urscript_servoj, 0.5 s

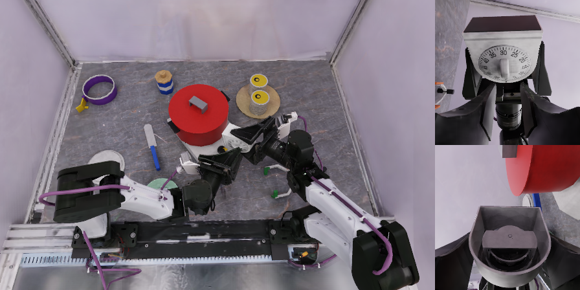R joints 18 52 16 23 -28 81, 242 -112 195, 67 72 -19, -10 -17 -98, 79. L joints -80 102 39 61 -56 -100, 190 -101 202, 91 -42 -2, 9 15 99, 32. Camera -150 -31 903, 47 -2 -88, -2 -100 1
servoj([0.3068, 0.9138, 0.2783, 0.4067, -0.4898, 1.4175]) # right
rq_move(24) # right
servoj([-1.3973, 1.7720, 0.6774, 1.0645, -0.9791, -1.7520]) # left
rq_move(161) # left

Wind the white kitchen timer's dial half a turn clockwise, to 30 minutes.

servoj([0.3068, 0.9138, 0.2783, 0.4044, -0.4898, 1.4175]) # right
rq_move(144) # right
servoj([-1.3721, 1.7986, 0.6905, 1.0714, -0.9703, -1.7685]) # left
